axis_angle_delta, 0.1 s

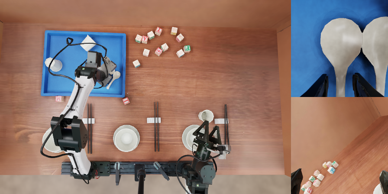R 234 -309 201, 94 -33 1, -25 -73 -63, 91. L 478 188 18, 16 -13 -98, -61 -79 0, 27. Camera 296 -4 940, 8 -3 -100, 2 -100 3

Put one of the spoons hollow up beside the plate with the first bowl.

right position: 0.0 0.0 0.0; rotation: -0.19 -0.86 -0.48 0.1
left rotation: -0.33 0.19 0.92 0.1; gripper: 0.0
